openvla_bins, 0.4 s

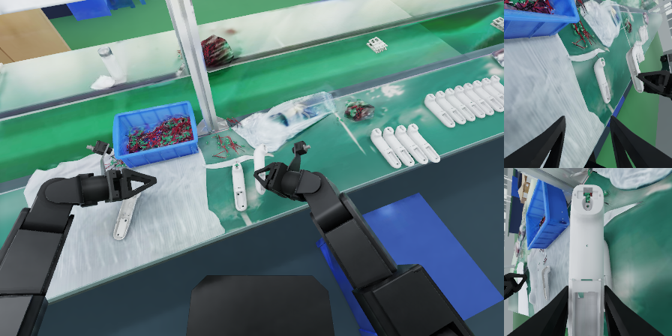R 26 23 597, -68 -13 72, 64 38 67, 34. L -259 35 560, 74 -9 66, 64 -17 -75, 46. Base. Camera 626, -1 -50 -87

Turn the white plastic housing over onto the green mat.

133 134 135 129 160 108 59 88 137 130 131 102 156 118 128 128 128
